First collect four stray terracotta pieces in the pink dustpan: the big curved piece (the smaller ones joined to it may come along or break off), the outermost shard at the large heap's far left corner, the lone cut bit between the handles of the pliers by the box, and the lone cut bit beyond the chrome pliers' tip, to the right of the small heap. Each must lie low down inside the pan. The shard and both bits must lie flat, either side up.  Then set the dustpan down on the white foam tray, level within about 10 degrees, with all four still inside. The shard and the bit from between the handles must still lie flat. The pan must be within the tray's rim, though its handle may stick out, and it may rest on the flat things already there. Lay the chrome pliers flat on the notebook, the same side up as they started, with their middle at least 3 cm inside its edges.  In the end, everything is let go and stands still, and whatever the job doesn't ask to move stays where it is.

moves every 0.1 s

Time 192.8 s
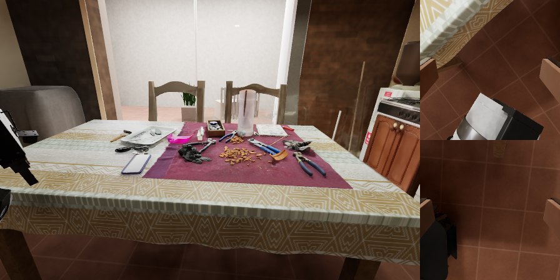C521 R631562307496596529600504501075e666494207 L391562357499595530572522434074e357565335 E500521

L501499500e499498500
L505497500500501501500e498493499
L509495499501502503500e495485497
L512494498501502504500e493479495
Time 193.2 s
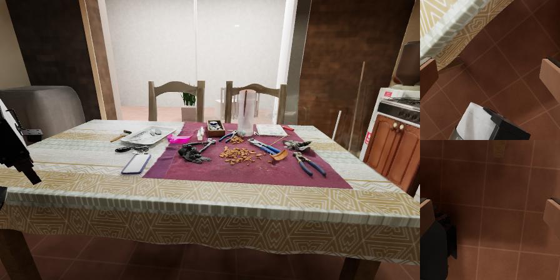C521 R632562307496596529600504501075e666494207 L395560357497595531569524432074e355561334 E500521

L514493498500501505500e492473493
L515495497499501506500e490468491
L514497496498500505500e489465488
L513500496497499505500e488463485
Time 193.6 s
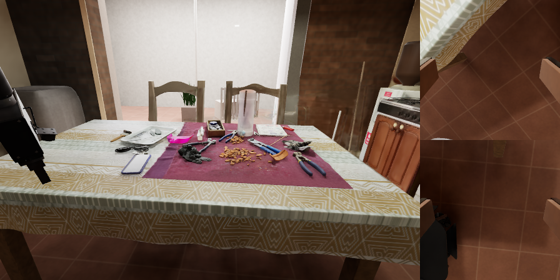C521 R632562307496596529600504501075e666494207 L402559355490595528566528431074e351547330 E500521

L511504496496498504500e488462483
L507506496495495502500e488463481
L504509496494493502500e489463479
L501509496494492500500e489464477
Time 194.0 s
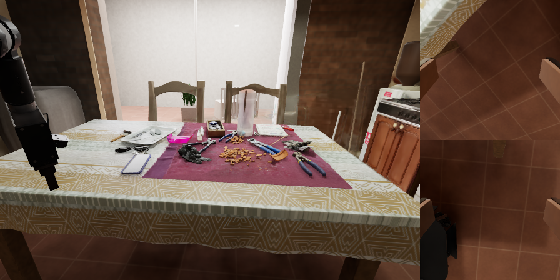C521 R632562307496596529600504501075e666494207 L405563354486597518571523433074e346531321 E500521

L498510497493490498500e489468476
L496509498493488496500e489471476
L495508500495487495500e490474477
L494507501496488494500e490478478
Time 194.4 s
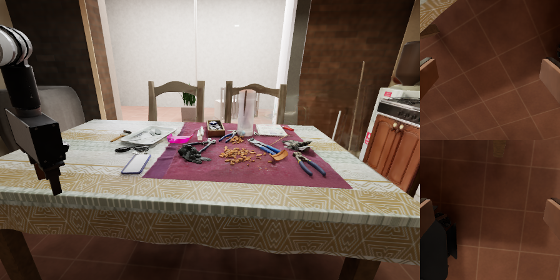C521 R632562307496596529600504501075e666494207 L404568353491599507583511445074e341519311 E500521

L493506501496488494500e492481480
L494504502496489495500e494484483
L495503502497491495500e495488486
L496502502499493496500e495492489
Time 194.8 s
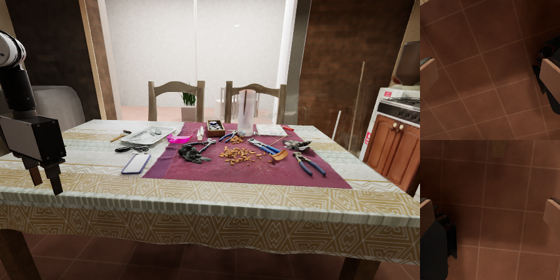C521 R632562307496596529600504501075e666494207 L402570354499600501591501458074e338512304 E500521

L498500502500496498500e498495494
Le500498498
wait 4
B504497496
B508494492
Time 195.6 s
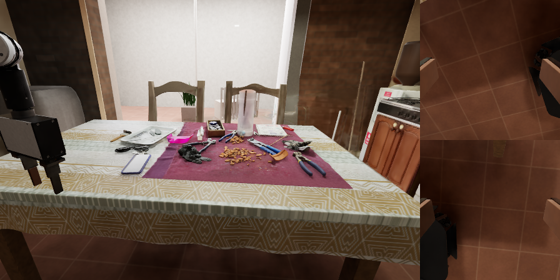C521 R632562307496596529600504501075e666494207 L402570354500600501592500460074e338511304 E500521

B512491489
B515489487
B516488485
B516488484
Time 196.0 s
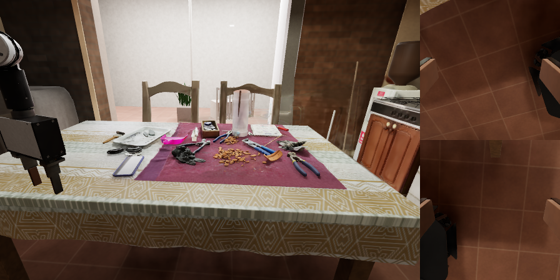C520 R632562303496596529600504498075e664494203 L404570357500600501591500458074e339511307 E500521

B516488484
B516488484
B517488484
B517488484
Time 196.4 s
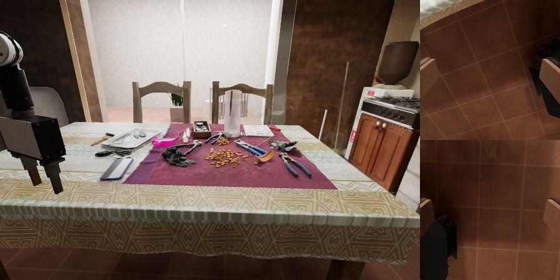C521 R632562305496596529600504500075e666494204 L403571355500600501591500459074e339512304 E500521

B517488484
B517488484
B516488484
B516488484
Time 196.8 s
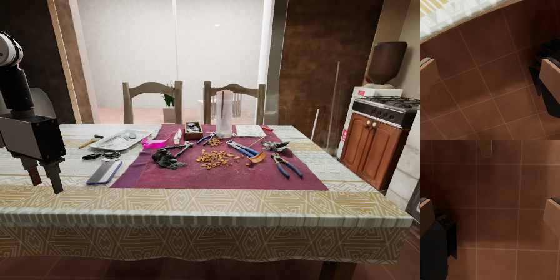C520 R634561304496596529600504502075e669493204 L404569350500600501592500461074e340511298 E500521

B516488484
B516488484
B517488485
B517488485
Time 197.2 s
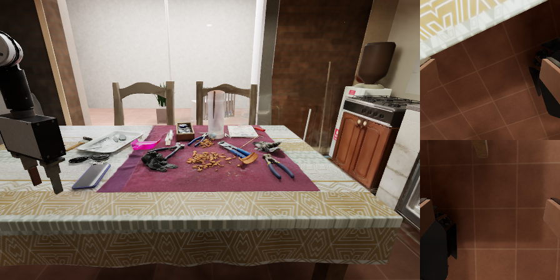C521 R633563305496596529600504500075e667495205 L403571354500600501592500460074e339512303 E500521

B517488484
B517487484
B517487484
B516488484
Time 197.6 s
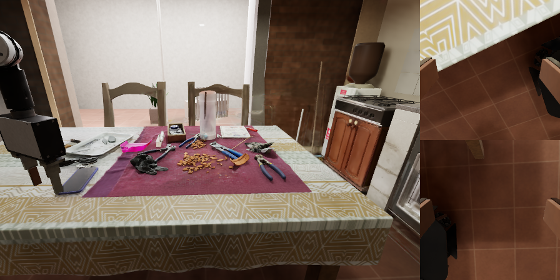C521 R629563302496596529600504500075e662495201 L400572352500600501591500459074e335513301 E500521

B516488484
B516488484
B517488484
B517488484
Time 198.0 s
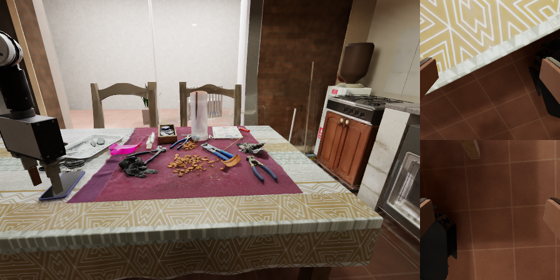C521 R634561305496596529600504500075e668493205 L405570354500600501592500460074e340511303 E500521

B517488484
B517488485
B517488485
B517488484
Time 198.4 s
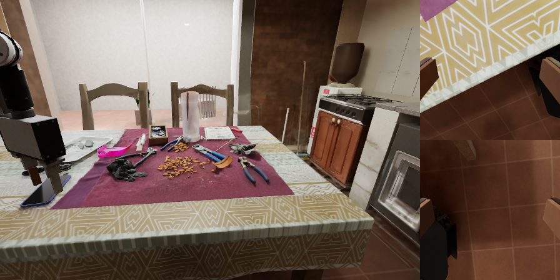C521 R634561306496596529600504501075e669493206 L405570353500600501592500460074e341511302 E500521

B516488484
B516488484
B516488484
B517488484
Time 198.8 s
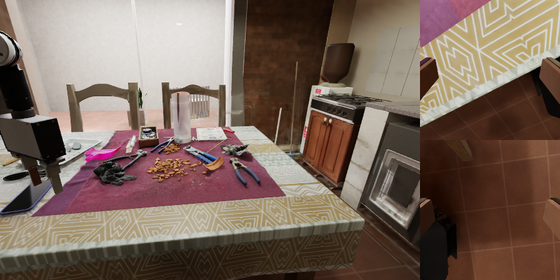C521 R633563305496596529600504501075e667495205 L403571353500600501592500460074e339512301 E500521

B517488484
B517488484
B517488484
B517488484
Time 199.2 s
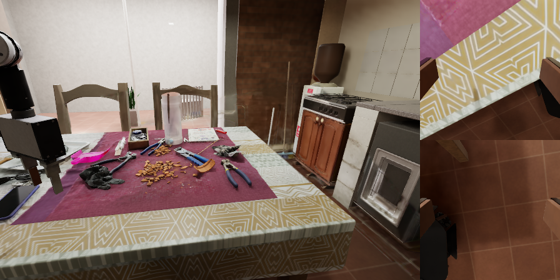C521 R633563305496596529600504501075e668495205 L403571352500600501592500461074e339512300 E500521

B517488484
B517488484
B517488485
B516488484
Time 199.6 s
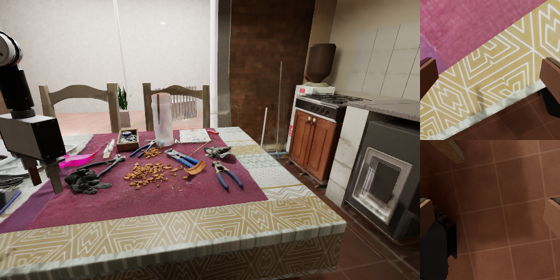C521 R634562309496596529600504502075e669494209 L404570355500600501592500461074e340511303 E500521

B516488484
B516488484
B517488484
B517488484
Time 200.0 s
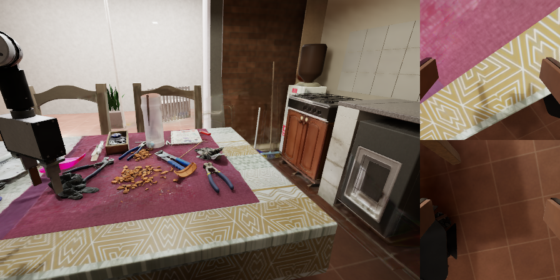C520 R634561305496596529600504500075e667493205 L405569355500600501591500459074e340510305 E500521

B517488484
B517488484
B517488484
B517488484
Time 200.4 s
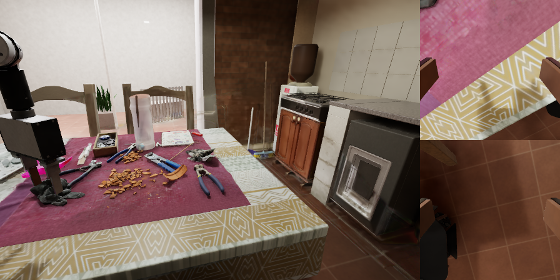C521 R632564302496596529600504501075e667496202 L403572350500600501592500460074e339513299 E500521

B517488484
B517488485
B517488485
B517488484
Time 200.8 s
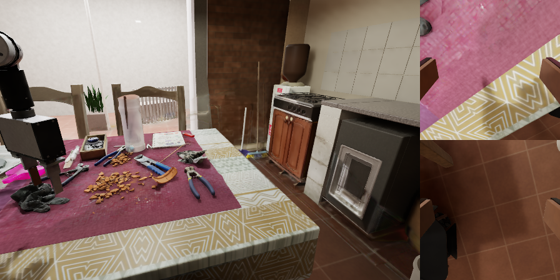C520 R635558301496596529600504499075e668490200 L406566352500600501591500459074e342508302 E500521

B517488484
B517488484
B516488484
B517488484
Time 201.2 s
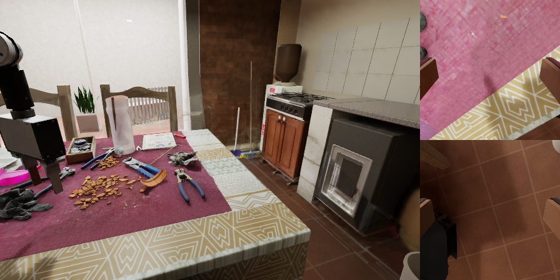C521 R633561305496596529600504500075e666493205 L404569355500600501591500460074e339511304 E500521

B517488484
B517488484
B517488484
B517488484
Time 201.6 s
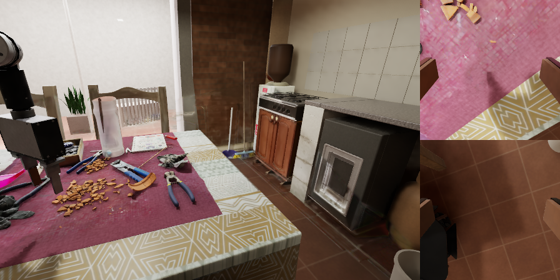C520 R631562305496596529600504499075e664494204 L403571356500600501591500459074e338512306 E500521

B517488484
B517488485
B517488485
B517489484
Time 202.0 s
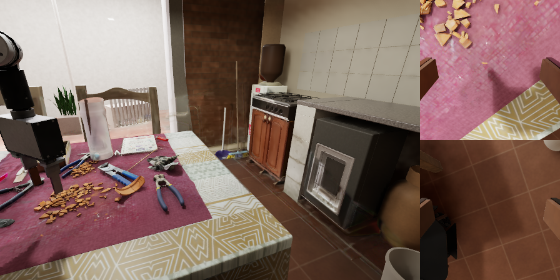C521 R630563304496596529600504500075e663495203 L401571354500600501591500459074e336512304 E500521

B517489484
B516489484
B516488484
B516488484
